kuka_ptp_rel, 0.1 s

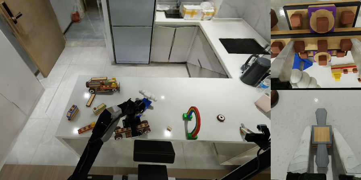R joints -61 143 -77 -19 52 -42, 364 -706 34, 86 2 -50, 2 -100 0, 30. L joints -39 134 -109 62 3 125, 325 82 97, 1 1 -100, -28 96 1, 77. Camera -76 50 957, 64 2 -77, 4 -100 1

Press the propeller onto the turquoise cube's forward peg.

R: PTP_REL {A1 -0.06, A2 -1.27, A3 -0.44, A4 1.57, A5 0.04, A6 -0.07}
R: GRIP(0.0)
L: GRIP(35.9)
